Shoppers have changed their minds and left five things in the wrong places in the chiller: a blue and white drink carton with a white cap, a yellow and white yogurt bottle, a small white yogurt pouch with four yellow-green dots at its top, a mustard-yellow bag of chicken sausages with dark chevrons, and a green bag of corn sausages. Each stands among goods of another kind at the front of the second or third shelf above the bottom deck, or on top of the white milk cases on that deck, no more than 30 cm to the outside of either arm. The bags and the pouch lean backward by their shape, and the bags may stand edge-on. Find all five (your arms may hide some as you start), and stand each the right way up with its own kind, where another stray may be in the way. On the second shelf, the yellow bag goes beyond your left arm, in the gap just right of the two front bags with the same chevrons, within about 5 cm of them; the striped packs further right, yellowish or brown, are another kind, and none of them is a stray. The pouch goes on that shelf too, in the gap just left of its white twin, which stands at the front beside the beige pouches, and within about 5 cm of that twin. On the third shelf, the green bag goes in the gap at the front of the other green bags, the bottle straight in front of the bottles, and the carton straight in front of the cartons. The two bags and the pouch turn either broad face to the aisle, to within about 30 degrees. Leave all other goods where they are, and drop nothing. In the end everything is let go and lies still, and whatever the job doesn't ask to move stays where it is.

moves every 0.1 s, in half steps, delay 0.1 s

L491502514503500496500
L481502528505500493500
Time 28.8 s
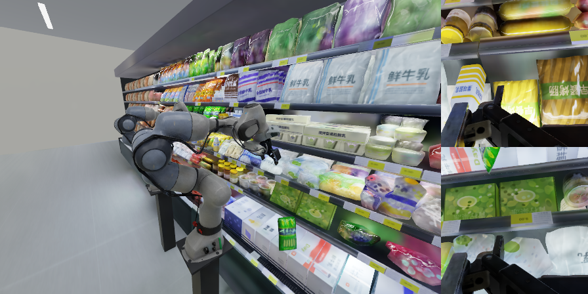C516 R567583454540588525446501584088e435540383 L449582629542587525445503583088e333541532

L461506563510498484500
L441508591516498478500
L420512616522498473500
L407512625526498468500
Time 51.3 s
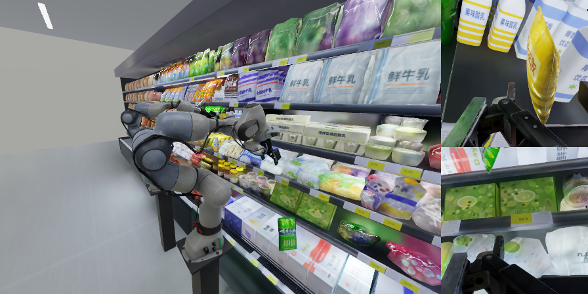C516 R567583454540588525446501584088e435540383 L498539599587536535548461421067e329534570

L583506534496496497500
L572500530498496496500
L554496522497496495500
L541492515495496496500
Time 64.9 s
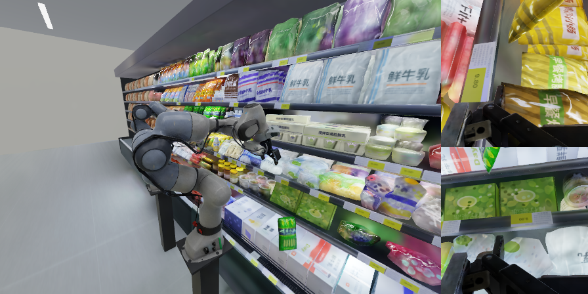C516 R567583454540588525446501584088e435540383 L451598651497531595520407531088e355521551

L574472408477496404500
L576468407471500405500
L574462403459502404500
L575460401452502403500
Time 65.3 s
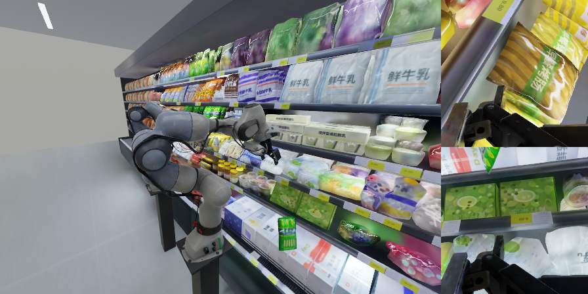C516 R567583454540588525446501584088e435540383 L462596638513538592473412540088e348524551

L571460402445504411500
L567464407440504419500
L561470410435504428500
L558474412433504431500
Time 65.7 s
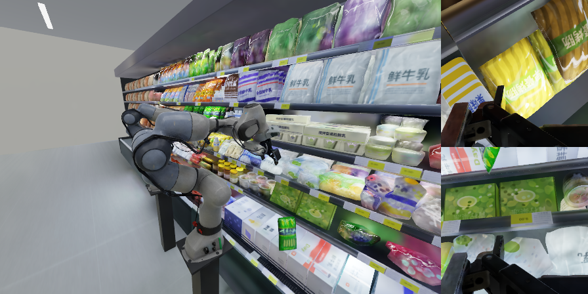C516 R567583454540588525446501584088e435540383 L474590622539550577439451562088e337530552

L549480421437504443500
L541484427442504453500
L527492443454504468500
L520498456464504478500
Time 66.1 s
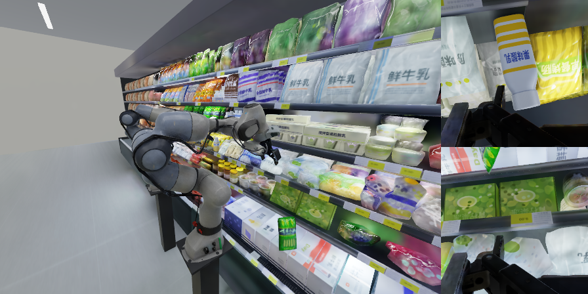C516 R567583454540588525446501584088e435540383 L481587613554557562433485572088e332533556

L510502472477502487500
L506502481485500492500
L503502487491498496500e496502513
L502500490492498497500
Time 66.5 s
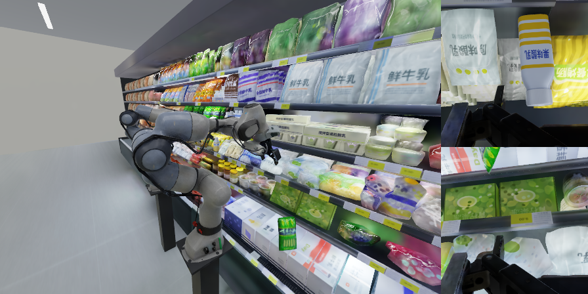C516 R567583454540588525446501584088e435540383 L482587610559559555433498574088e330534559

L501500493495500498500
L500498496
hold
hold
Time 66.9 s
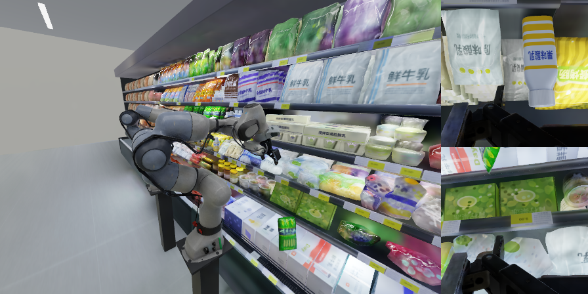C516 R567583454540588525446501584088e435540383 L483587609560560554433500574088e330534560

hold
hold
hold
hold
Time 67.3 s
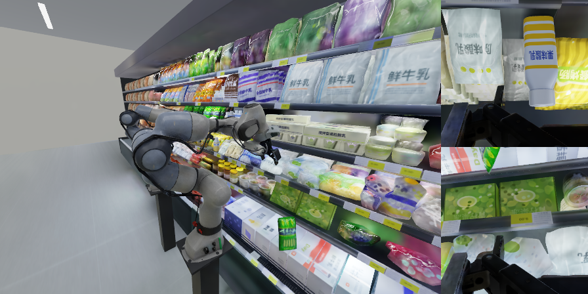C516 R567583454540588525446501584088e435540383 L483587608559560554433500574088e330534560

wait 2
L509508509504498498500
L518518518508496494500
L529528526511494490500
L537538533514494488500
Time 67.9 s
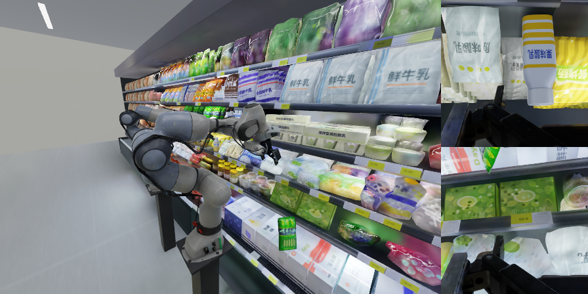C516 R567583454540588525446501584088e435540383 L483586609560558555432501573088e331533559

L543548534512494492500
L545554535508496494500
L550552535507498496500
L556546534504500495500
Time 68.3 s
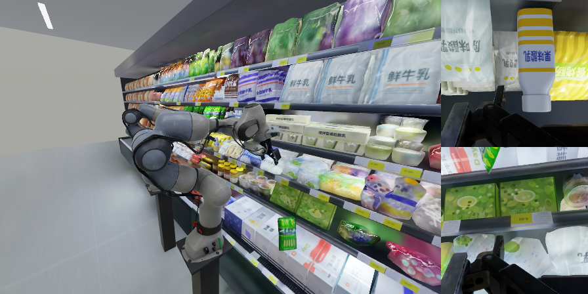C516 R567583454540588525446501584088e435540383 L485591614561549562429500570088e340528551

L561548536504502498500
L564552537502504499500
L560552534
L553550533
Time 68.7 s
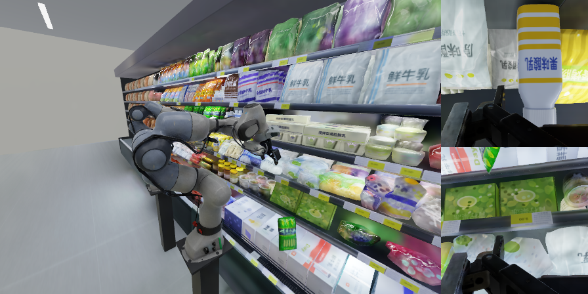C516 R567583454540588525446501584088e435540383 L490595619563543565428500569088e351522552

L541540524496502505500
L530532514
L521524510
L516520505
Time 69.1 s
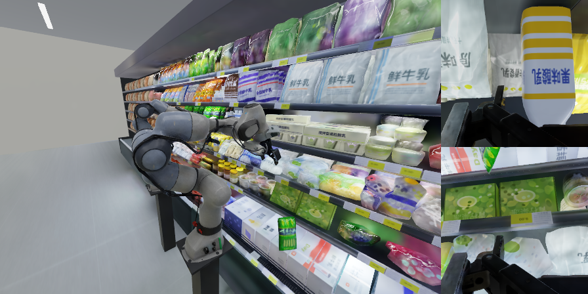C516 R567583454540588525446501584088e435540383 L495598621562544565428500569088e358519555

L513520504
L512520505
L511520503497504504460
L511518503497502504460
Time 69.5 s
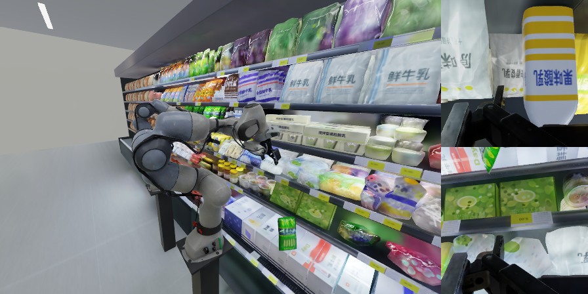C516 R567583454540588525446501584088e435540383 L495598622562544565428500570088e360518556

L508512503496502502460
L503506501498502501460
L500500500500502500460
L496498497500500500460
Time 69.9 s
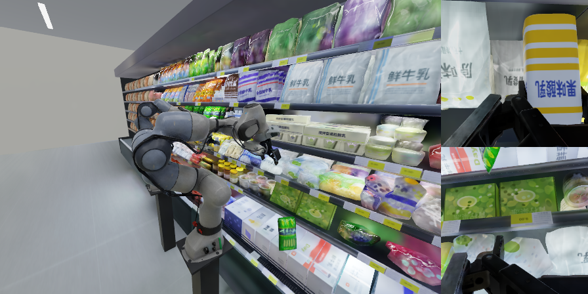C516 R567583454540588525446501584088e435540383 L497601622562545564429500570047e363517557

L495498498500500500460
L495498498500500500460
L495498498
L495498498
L495498498
L495498498
L495486498
L495474498
L495462498
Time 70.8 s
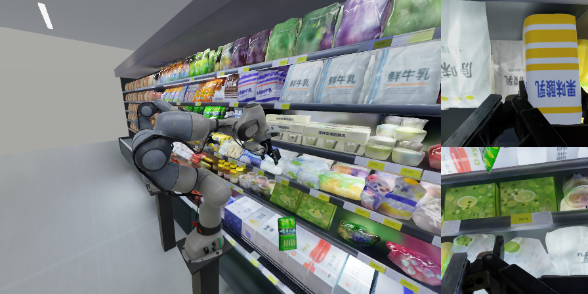C516 R567583454540588525446501584088e435540383 L497601622563546563429500570046e363517557

L497450499
L496452502
L498458501
L498468501
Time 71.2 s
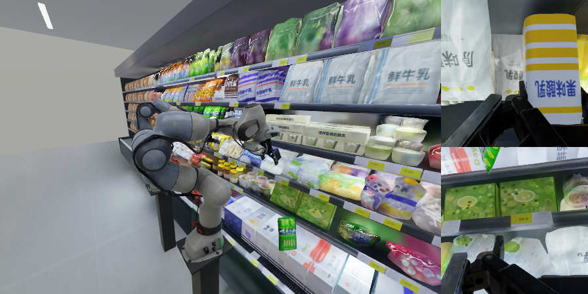C516 R567583454540588525446501584088e435540383 L496598622562547562429501570046e361518556

L500476500
L498480501
L498480501
L498482501
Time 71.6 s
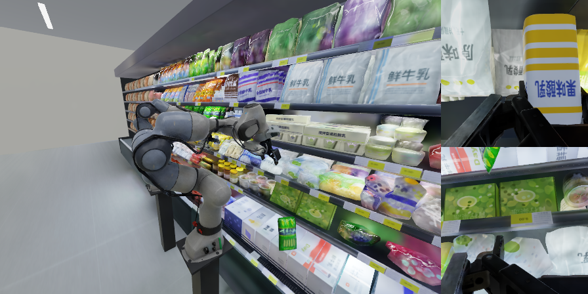C516 R567583454540588525446501584088e435540383 L496596622563547562429500571046e360518555

L498484501
L498490501
hold
hold
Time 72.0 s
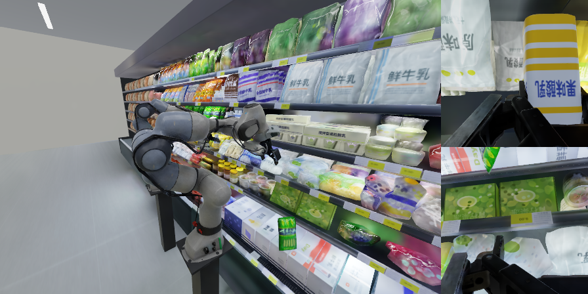C516 R567583454540588525446501584088e435540383 L496594622563545563429500571046e359519554

L499506503
L499506503
L498506501
L500506500
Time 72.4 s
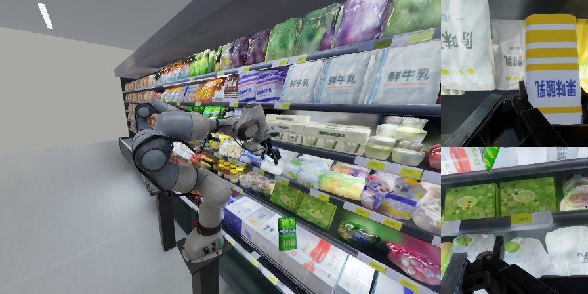C516 R567583454540588525446501584088e435540383 L496594622563545563429500570046e359519554

L500506500
L502504499
hold
hold
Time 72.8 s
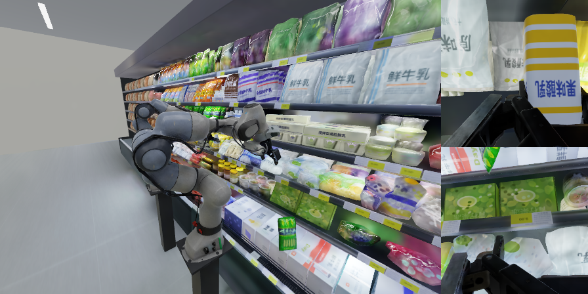C516 R567583454540588525446501584088e435540383 L496594622562545564429499570046e359519554

hold
L489500483
L476498467500498500490
L464490449502496504490
L453476436505494506490
L444460423512492510490
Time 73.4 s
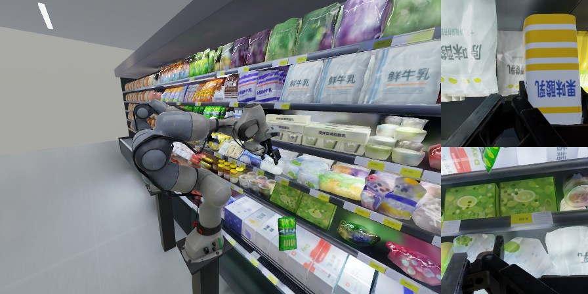C516 R567583454540588525446501584088e435540383 L495596618560548564427499569046e356520552

L439452412514492513490
L436448411513496511490
L439448417510502511490
L447446437508506507490
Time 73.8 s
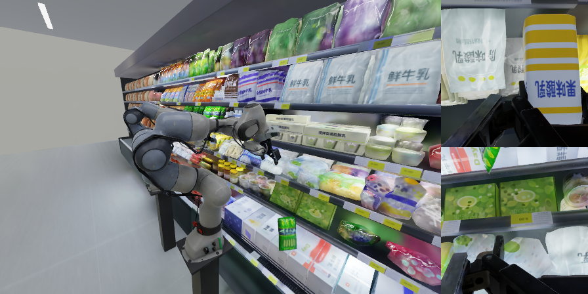C516 R567583454540588525446501584088e435540383 L488591606552550569424490564046e343527549

L456442455505508504490
L469426471503510501490
L478412480501512497490
L486392489497514495490
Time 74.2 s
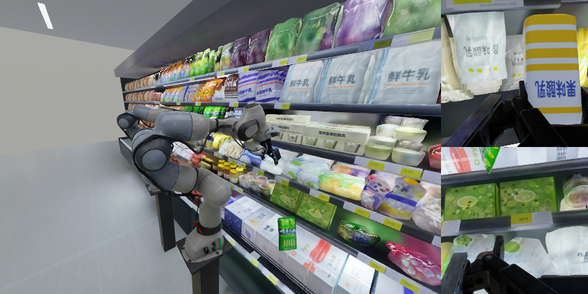C516 R567583454540588525446501584088e435540383 L482584598552551569426486566046e331534553

L493376495496514493490
L496362497493514490490
L502356499491514491490
L505352502488512490490
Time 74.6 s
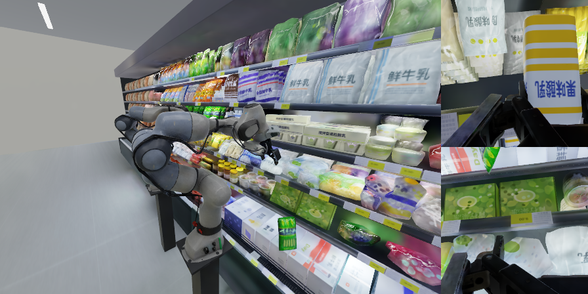C516 R567583454540588525446501584088e435540383 L480568598557551565429490570046e325539558

L509352504486510491490
L518366509488508490490
L526382516489508492490
L538412525495508494490
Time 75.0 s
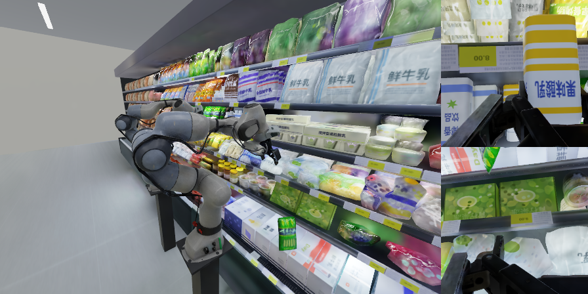C516 R567583454540588525446501584088e435540383 L480549598562552559432498573046e323540563

L551434532496506497490
L570454545501508497490
L588460553503510496490
L605468567506510495490
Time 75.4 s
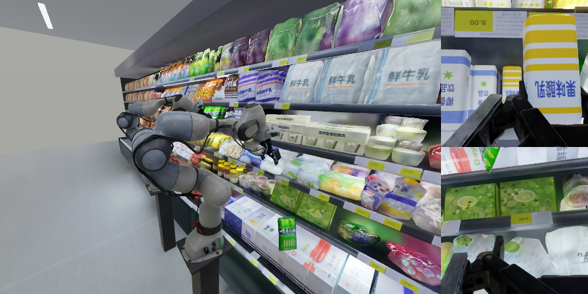C516 R567583454540588525446501584088e435540383 L483541602565552556434502575046e326537565

L612474582512508492490e598422499
L611478584512506494490e605424493
L607482584513504495490
L592486574512502496490
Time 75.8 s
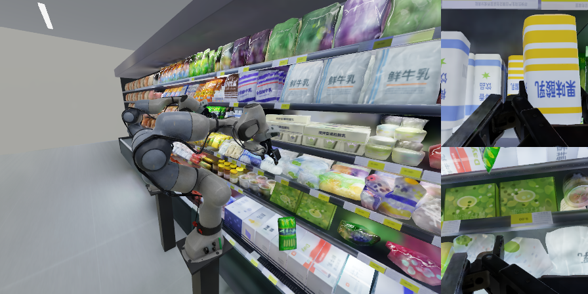C516 R567583454540588525446501584088e435540383 L496540612568549554437503578046e336529565

L581490561512502496490
L565498547509502495490
L551504537509502495490
L539510527506500495490
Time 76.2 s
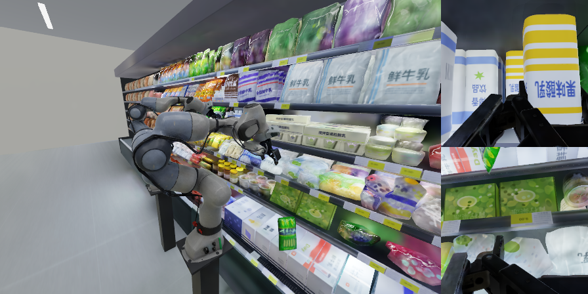C516 R567583454540588525446501584088e435540383 L503542618569548554438500578046e345524564

L530512523503500494490
L524506517503500494490
L521502514503500494490
L517502511
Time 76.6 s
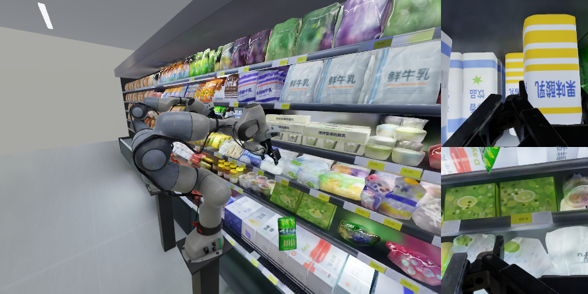C516 R567583454540588525446501584088e435540383 L505544620569547555438500578046e347522564

L517502511
L516502510
L516502510
L515502508
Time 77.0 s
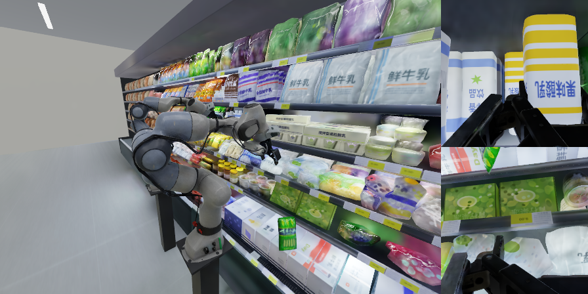C516 R567583454540588525446501584088e435540383 L506544620570546555438500578046e348522564

L511502508
L507502505
L506502503
L505502504
